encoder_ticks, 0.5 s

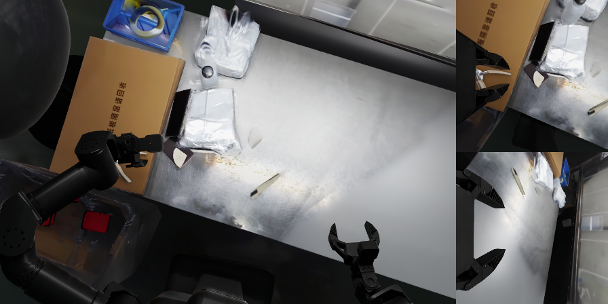R joints 9 -118 53 -137 -80 -32 -21, 358 -356 129, 78 20 -60, 25 -97 0, 94. L joints 53 117 41 -110 47 44 -45, 440 331 116, 5 -15 -99, -96 -28 -1, 38. Camera 315 15 1502, 13 3 -99, 19 -98 -1
2147,706,2650,492,1132,1684,1810,94,2647,3384,2514,797,2579,2552,1531,38

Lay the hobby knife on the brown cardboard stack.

2147,706,2650,492,1132,1684,1810,94,2800,3564,2745,793,3044,2741,1952,40
